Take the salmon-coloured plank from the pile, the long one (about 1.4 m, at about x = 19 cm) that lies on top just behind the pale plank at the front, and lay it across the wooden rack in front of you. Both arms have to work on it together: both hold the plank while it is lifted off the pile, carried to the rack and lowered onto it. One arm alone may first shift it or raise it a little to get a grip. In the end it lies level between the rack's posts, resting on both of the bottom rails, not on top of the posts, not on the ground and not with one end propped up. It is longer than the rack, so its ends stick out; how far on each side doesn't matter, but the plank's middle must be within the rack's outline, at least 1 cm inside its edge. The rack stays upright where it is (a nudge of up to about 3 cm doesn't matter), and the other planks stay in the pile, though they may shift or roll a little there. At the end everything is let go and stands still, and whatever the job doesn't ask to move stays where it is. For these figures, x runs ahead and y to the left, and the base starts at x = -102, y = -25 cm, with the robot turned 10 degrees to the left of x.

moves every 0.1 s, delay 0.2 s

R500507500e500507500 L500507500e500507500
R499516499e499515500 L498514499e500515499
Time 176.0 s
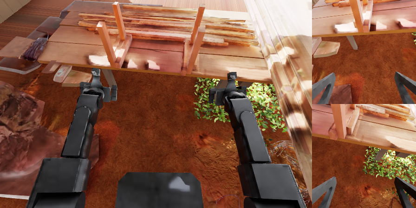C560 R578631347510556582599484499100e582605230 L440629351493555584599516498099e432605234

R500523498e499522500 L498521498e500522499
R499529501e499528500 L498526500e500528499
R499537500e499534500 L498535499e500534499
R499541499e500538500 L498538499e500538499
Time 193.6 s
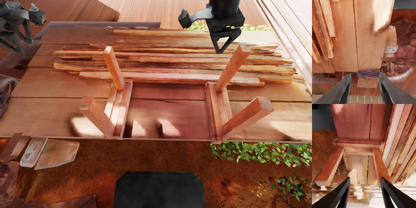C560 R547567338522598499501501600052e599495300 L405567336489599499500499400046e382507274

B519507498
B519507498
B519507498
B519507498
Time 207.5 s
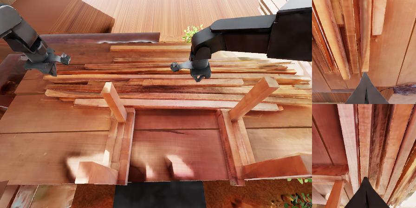C560 R547615345520598498502502600000e588525308 L396610347492600501497501400000e391530284

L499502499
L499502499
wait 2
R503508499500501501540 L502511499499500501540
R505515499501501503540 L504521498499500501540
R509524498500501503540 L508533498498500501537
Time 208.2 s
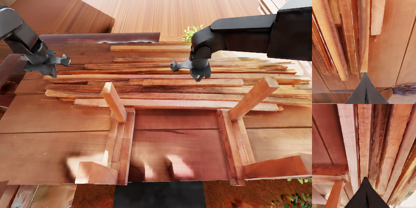C560 R546615345519598498502501600004e589525308 L395611347492600501497500400004e391531284

R511532494499502503523 L513539499498502501517
R509532494499502502510 L516536501498502500506
R510531496 L513535500e519512515
R509530499499502501500 L509535501e520512515
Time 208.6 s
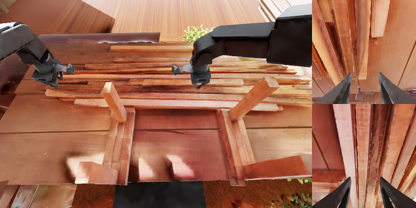C560 R547621345514599501501499600050e590528307 L395622346490600500499500400045e394536286

R507528498 L508531499498502501500
R505526496 L509527500
R500522497 L508524501
R500521497 L507520502
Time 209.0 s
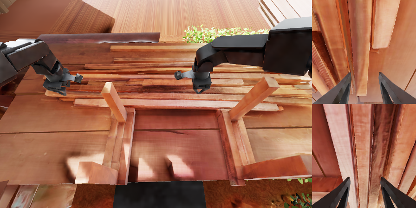C560 R550629345512599501503499600051e590533306 L396634346490599499498499400046e399540290

R501518496 L507516502
R502516496e497514498 L508514501
R501514497 L508515499
R499514496 L509513499
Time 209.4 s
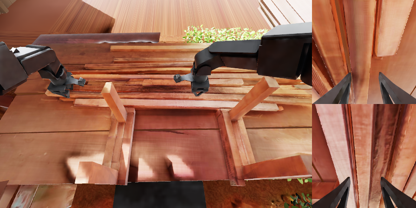C560 R550634345512599501503499600051e588536307 L395640346490599499498499400046e403543292

R499512498 L509511502
R499511498 L509508503
R499512496 L509509502
R500513496 L509509503
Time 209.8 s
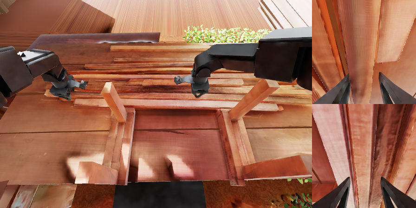C560 R550636345513599501503499600051e587538306 L395644345489599499498498400046e405545293

R500511496 L509507502
R500509496 L510505502
R499508496 L510503503
R499508496 L509503503
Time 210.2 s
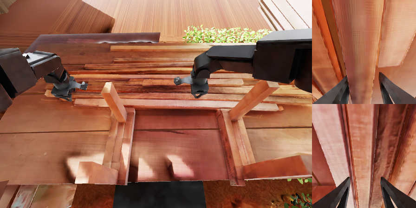C560 R550637345512599501503499600051e587539306 L395646345489599498498498400046e407546294

R499508496 L509503503
R499506497 L510503503
R500503499 L509502503
L505501501
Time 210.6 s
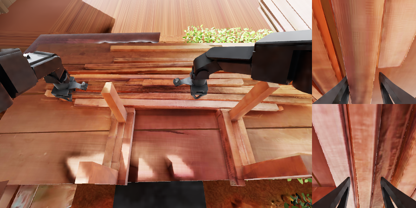C560 R550639345512599500503500600051e586540306 L396646345489599498498498400046e408546294

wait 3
R500502500 L500498501
R501503500 L500495503
R501504500 L500492504
R501503500 L500491506502500500500
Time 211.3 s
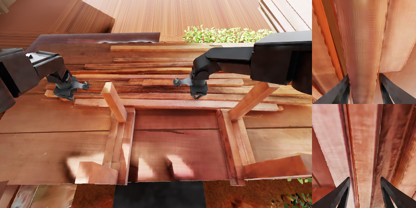C560 R550639345512599500503500600051e586540306 L397646346490599498497498400046e408546295

R501502499 L501494505
L498495503
L495494503
L495494503
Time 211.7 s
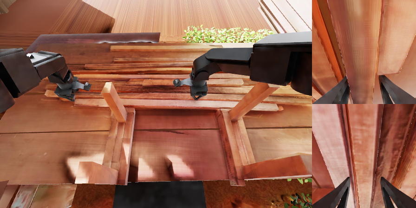C560 R550640345512599500503500600051e586541306 L399646345488599498495497400046e408546294

L496495503
L496496503
L499497503
L499497503
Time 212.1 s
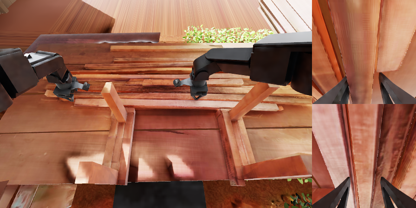C560 R550640345512599500503500600051e586541306 L398646345489599498496497400046e407546294

L500497503
L499498503
hold
hold
hold
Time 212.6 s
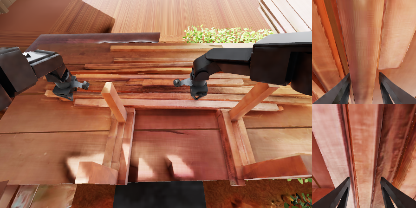C560 R550640345513599500503500600052e586541306 L397645346489599499497498400046e407546294

hold
L501501502500500500460
L501501504500500500460
L500501504500500501469
L501501504500500501472
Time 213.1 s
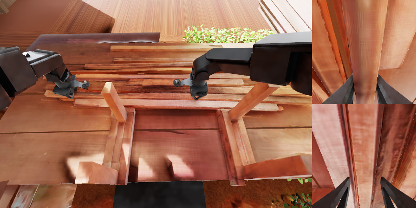C560 R550640345513599500503500600052e586541306 L398645346490600499497499400031e407545294

L501496502500500501472
L501491503500500502472
L501481503500501502490
L499473502501500502490
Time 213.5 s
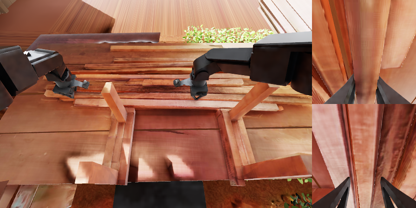C560 R550640345513599500503500600052e586541306 L398644347489599498497498400029e407545294

L499468507503501502490
L499470507503501501490
L500482504
L501492504
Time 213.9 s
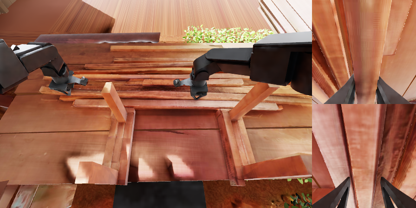C560 R550640345513599500503500600052e586541306 L397636346485599498497497400029e402542292

L501496503
L501497503
L501497503
L501497503
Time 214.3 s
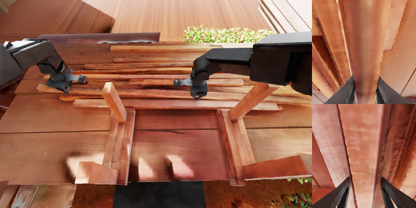C560 R550640345513599500503500600052e586541306 L397633346485599498497498400029e400540291

L501497503
L501497502
L500498502
hold
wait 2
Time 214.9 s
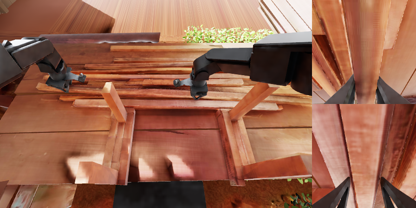C560 R550640345513599500503500600052e586541306 L397632347485599499497499400029e400540291

hold
R500501501500500500460
R500501501500500499460
R500501500500500499462
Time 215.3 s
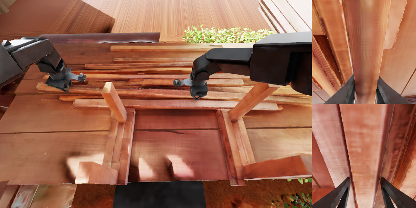C560 R550640345512599500503500600045e586541306 L397632347485599499497499400029e400540291

R500501500500500500468
R499501500500500500468
R500501500500500500467
R497495500500500499490 L498500500
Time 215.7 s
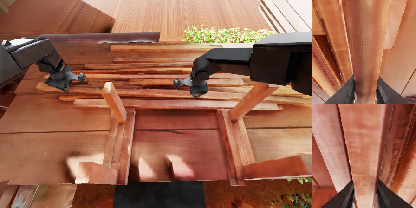C560 R550640345512599500503500600033e586541306 L397632347485599499497499400029e400539291

R495488500500500498490 L496500500500500498490
R492480501500500497490 L491497500500500497490
R487473503501499498490 L487495498
R488475507 L487497498500499500490
R488471508 L486492499500499500490
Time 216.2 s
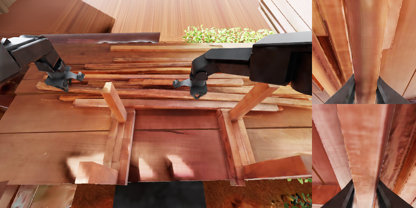C560 R550638343518598497505502600033e586540306 L397631347489599499495498400029e400538291

R486467506501499500490 L484487497
R485466506 L486483497
R488468508503498502490 L488483499
R492477507502499502490 L492492498
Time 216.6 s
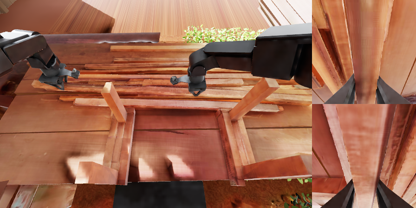C560 R547631343520598497505502600033e586536307 L394627347491600498495497400029e399535291

R495484506502498502490 L495500497
R496488505 L496505496
R495488505 L496505496
R495488504 L496505496
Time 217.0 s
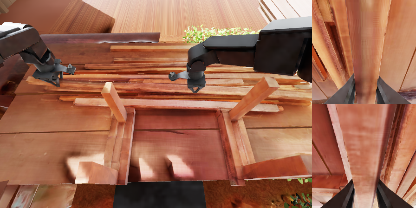C560 R546627343520598498505501600033e586534308 L393622348490600499495498400029e397532290

R495488505 L496505496
R495489504 L495505496
R495493503 L495505495
R496497501 L497504495
R498499500 L498503497
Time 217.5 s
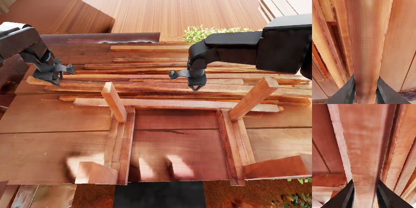C560 R546625344519598499504500600034e587533308 L393622348490600500496499400029e397532290

L499503498
L499502498
L499502498
L499503499
L500502499
L500502498
L500502499
L500502499
L500502499
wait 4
R500493501 L500494500
R500486501 L500486500
R500473502 L500472502
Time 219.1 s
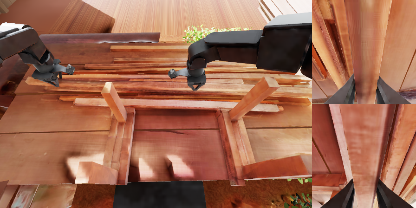C560 R545624344519598499503500600034e587532308 L392622348490599499496499400029e396532289

R500464503 L501461504
R501454505 L502448508503501499490
R501448505 L502442509503501499490
R501447504 L502440508503501499490e490466493
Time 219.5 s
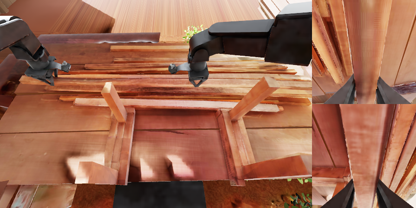C560 R544613343519598498502502600034e590526307 L391614345489599496497496400029e393529287

R501448503e505456497 L502441507503501499490e492464494
R499450499e502453496 L500440504503501500490
R502449499 L501443501
R499453491 L500446495
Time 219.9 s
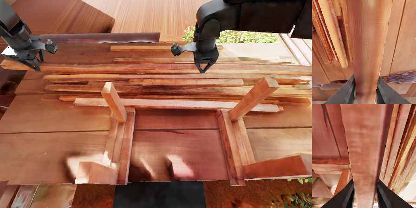C560 R544592343518598498503502600034e594512306 L391593345490599497498497400029e389517283

R499457484 L499445490503502501490
R495466470e507463487 L494456475502502502490
R493474461e505462486 L494468463
R494486453 L493482454
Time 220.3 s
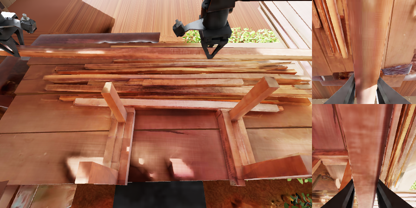C560 R544573338519598499503500600034e596497302 L391574341492600498498498400030e385505277

R494496450 L495490451
R495502447 L496495449e480491451
R494502448e497480493 L496496450
R495504449e492480495 L497499451
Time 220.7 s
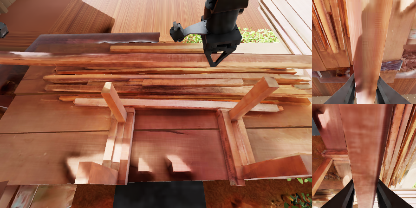C560 R540567320518598500503499600033e598487298 L387568322491600498498498400030e377497260

R498506451 L498503451
R496519452 L498513452
R496527454 L498521455
R497541465497500498490 L499533466
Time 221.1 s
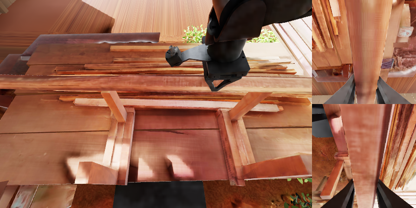C560 R537567301517599501503499600033e597482297 L384569303490599499497498400030e370499241

R499550474497500498490 L502541477
R501556483497501498490 L504547485499501499490
R503557485497500498490 L504549489
R504557490497501497490e495563515 L505550493500501499490
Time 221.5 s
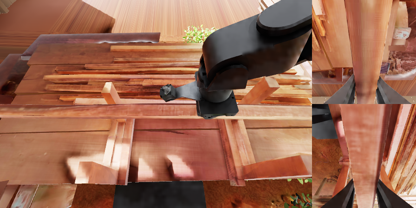C560 R534581290517599502503498600033e590491303 L381583291490600500498500400030e367506230

R503557491498501497490e499569511 L503551494
R501560489497502499490 L503551496499502500490
R503557491497502498490 L504551502e503514530
R503557497499502497490e500559498 L503550503500502500490e504520530
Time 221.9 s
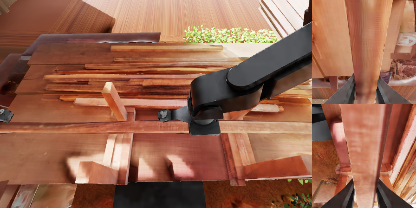C560 R534601287518598503502497600033e587511308 L381604287491600500499500400030e368508234

R503559498500502497490e504566493 L503555503
R503557492497503498490 L504550502500502499490
R505551494498502497490 L505544506
R505542500500502497490e505543488 L504537506
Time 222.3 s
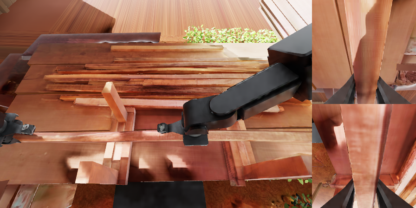C560 R534621286518598503501497600033e586531308 L381624286492600501499501400030e369514245

R503540498499502497490e509545484 L502533504e506523518
R503535490497502499490 L503525503e505520511
R506528493498502498490 L506521503
R505520501e506520490 L506513509
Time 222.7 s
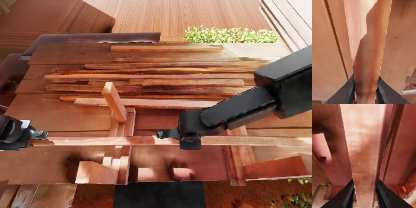C560 R533634286519598503501497600033e588544304 L380638286491600501499501400029e371521253

R506518500e508522488 L504510509
R505515493498502499490 L505507503
R506511492498502498490 L506504503
R506508497 L506502506
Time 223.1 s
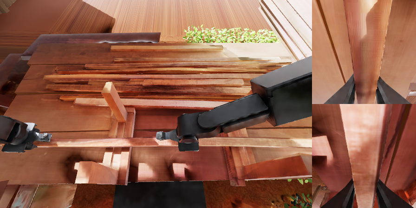C560 R533639287519598503501497600033e589550302 L380643286491600502499501400029e372525256

R506508496 L506502507
R506508497 L506502506
R506508496 L506502506
R505507497 L506501506
R505506496 L506501506
R504506497 L506501506
R503505497 L506501505
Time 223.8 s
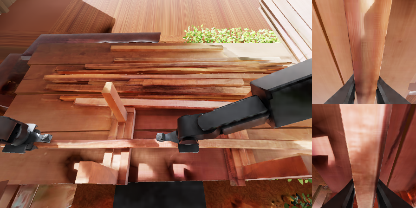C560 R533639286519598502502497600033e589551301 L380643286491600501498501400029e373525256

R503505498 L506501505
R503505497 L506501505
R503505498 L506501505
R503505498 L506501505
R503505498 L506501505
R503505498 L506501506
R503505498 L506501506
R503505498 L506501505
R503505498 L506501505
R503505498500500499530 L506501506501501498535
R503505498500500499530 L506501505501501499535
R503504498500501500527 L505500504501501499531
R500500501500501500508 L504499501500501499511
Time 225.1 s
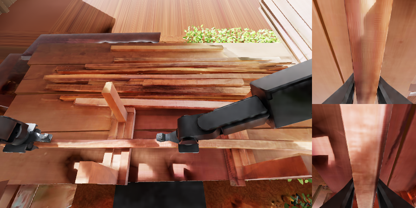C560 R534640285520598502502497600045e589551301 L381643287492600502498501400042e373525256

L502499500
R497499502
R498499502
hold
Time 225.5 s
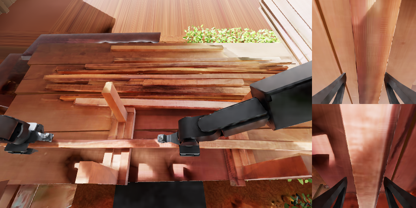C560 R535641285520598502503498600062e589552301 L381643287492600502498502400063e373526257

R499498500 L501498500
R499496500 L500497500
R499483500 L499484500
R499471501 L498471501
R497456501e514479503 L497455505
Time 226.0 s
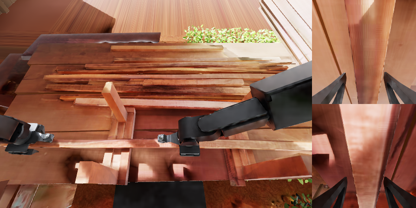C560 R535640285521598502503498600062e590551301 L382643286492600500497500400063e373525256

R498449500e514473504 L497449506503498500500
R497451498500499503500 L501452506503499499500
R496455500501498503500 L502457505503499498500
R498474498 L502475504502499498500
